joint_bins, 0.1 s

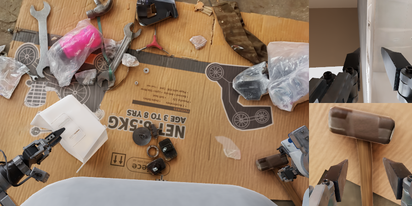R joints -81 75 46 94 -61 -41 -77, 223 -382 70, -1 2 -100, 53 -85 -3, 46. L joints 39 -42 92 -51 24 -1 -86, 294 269 147, 70 -71 -8, -7 5 -100, 26. Camera 92 -1 1211, 27 1 -96, 5 -100 0

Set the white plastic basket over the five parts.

128 128 128 128 128 128 128 119 128 128 129 128 128 128 128 66
